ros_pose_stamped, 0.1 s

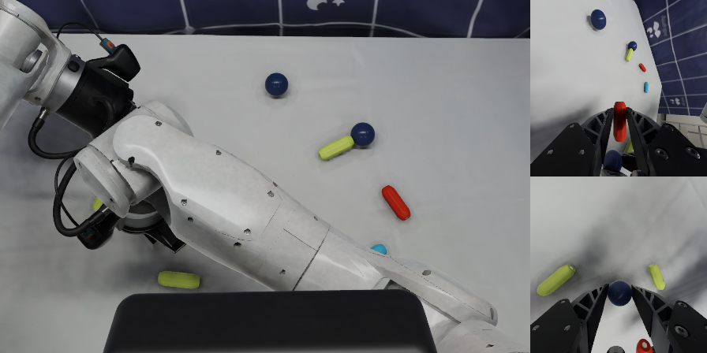R 374 157 36, 16 14 -98, 69 69 21, 34. L 452 121 71, -22 -78 -59, -45 -45 77, 18. Camera -1 4 867, 47 0 -88, 1 -100 1
right_pose: {position: {x: 0.3737, y: 0.1573, z: 0.0364}, orientation: {x: 0.382, y: 0.918, z: 0.094, w: 0.046}}
right_gripper: {position: 0.0342}
left_pose: {position: {x: 0.4518, y: 0.1212, z: 0.0706}, orientation: {x: 0.852, y: -0.261, z: 0.010, w: 0.454}}
left_gripper: {position: 0.0175}

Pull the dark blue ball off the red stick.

right_pose: {position: {x: 0.3724, y: 0.1578, z: 0.0315}, orientation: {x: 0.382, y: 0.919, z: 0.087, w: 0.041}}
right_gripper: {position: 0.0000}
left_pose: {position: {x: 0.4519, y: 0.1211, z: 0.0706}, orientation: {x: 0.852, y: -0.261, z: 0.010, w: 0.454}}
left_gripper: {position: 0.0000}
